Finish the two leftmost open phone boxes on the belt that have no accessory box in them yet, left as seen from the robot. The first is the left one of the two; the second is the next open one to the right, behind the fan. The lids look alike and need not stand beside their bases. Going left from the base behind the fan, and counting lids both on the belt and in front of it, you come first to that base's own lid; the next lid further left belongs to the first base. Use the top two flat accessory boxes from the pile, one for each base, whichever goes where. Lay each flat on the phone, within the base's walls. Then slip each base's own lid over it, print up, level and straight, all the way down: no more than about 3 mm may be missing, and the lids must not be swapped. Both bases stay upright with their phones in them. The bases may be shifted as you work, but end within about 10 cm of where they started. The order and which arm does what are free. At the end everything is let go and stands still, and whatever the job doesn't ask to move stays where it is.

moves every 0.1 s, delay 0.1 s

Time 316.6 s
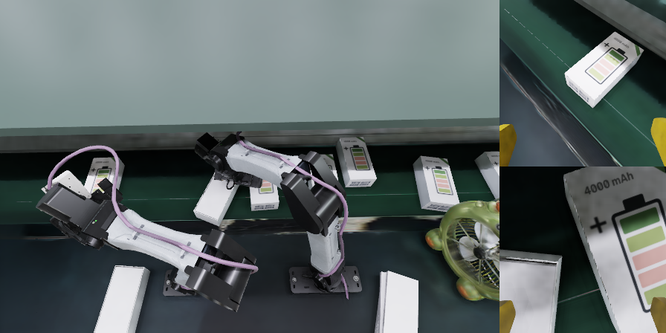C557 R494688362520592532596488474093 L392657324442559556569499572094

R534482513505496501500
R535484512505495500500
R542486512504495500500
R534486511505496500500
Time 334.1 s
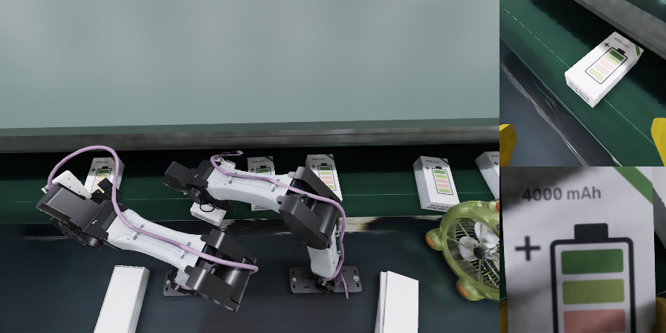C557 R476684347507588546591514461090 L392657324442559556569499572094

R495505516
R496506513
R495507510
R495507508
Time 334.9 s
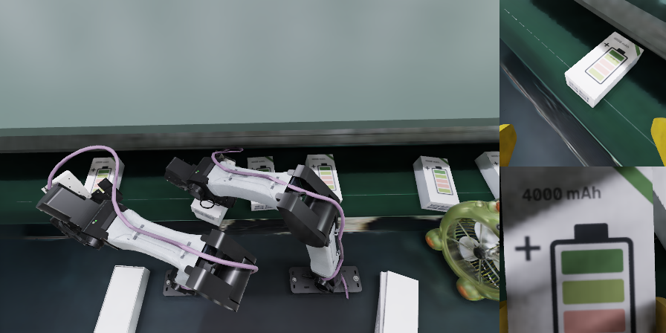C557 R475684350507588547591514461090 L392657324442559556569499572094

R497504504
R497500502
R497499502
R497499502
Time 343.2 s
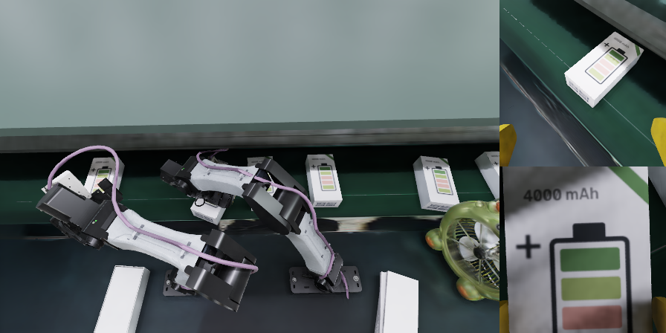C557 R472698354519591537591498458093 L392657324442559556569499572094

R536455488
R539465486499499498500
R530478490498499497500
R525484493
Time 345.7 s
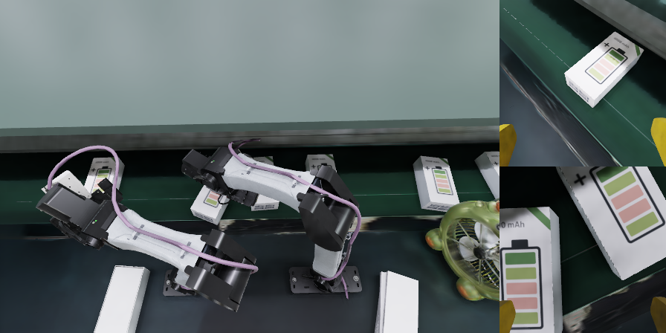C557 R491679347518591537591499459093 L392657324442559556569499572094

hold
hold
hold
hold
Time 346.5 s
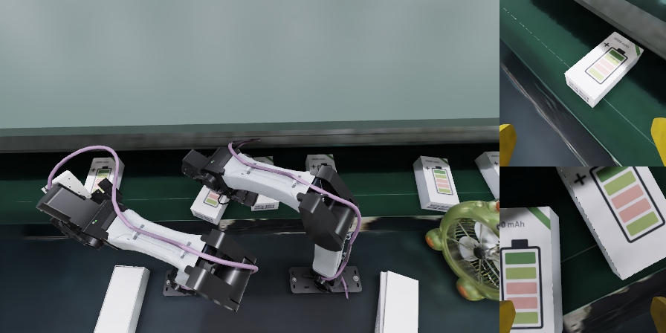C557 R491679347518591537591499459093 L392657324442559556569499572094

hold
hold
hold
hold
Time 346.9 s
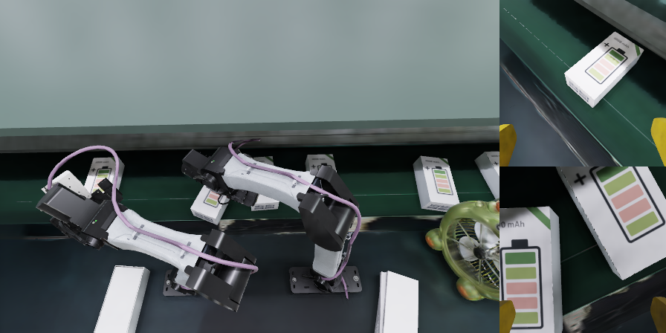C557 R491679347518591537591499459093 L392657324442559556569499572094

done
